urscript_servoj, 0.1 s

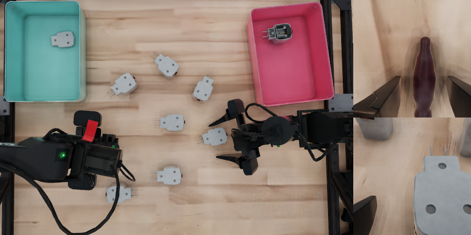R joints 2 99 15 48 -8 -6, -39 -117 29, -17 81 -57, 98 22 1, 79. L joints -11 98 48 -40 1 -7, -54 209 12, -1 1 -100, -100 8 1, 36. Camera -3 3 700, 4 -2 -100, -1 -100 2
servoj([0.0386, 1.7236, 0.2692, 0.8370, -0.1392, -0.1079]) # right
rq_move(4) # right
servoj([-0.1949, 1.7053, 0.8309, -0.7025, 0.0126, -0.1207]) # left
rq_move(140) # left

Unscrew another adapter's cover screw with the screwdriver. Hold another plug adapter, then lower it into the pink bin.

servoj([0.0312, 1.7751, 0.2586, 0.8985, -0.1510, -0.1146]) # right
rq_move(24) # right
servoj([-0.1960, 1.7055, 0.8307, -0.7018, 0.0111, -0.1222]) # left
rq_move(158) # left
